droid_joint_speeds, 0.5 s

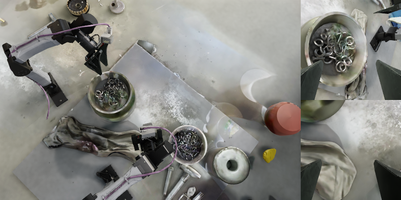R joints 1 75 59 -47 -45 -52, 279 -222 159, 30 72 -62, 91 -40 -2, 87. L joints -10 89 96 -60 52 -3, 298 138 295, 22 -84 -49, -53 -52 66, 87. Camera 246 -290 1242, 14 18 -97, 81 -59 1

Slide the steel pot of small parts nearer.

[-0.59, 0.56, 0.49, -0.40, 0.37, -0.48, 0.00, -0.30, 0.79, 0.50, 0.34, -0.14, -0.28, 0.00]
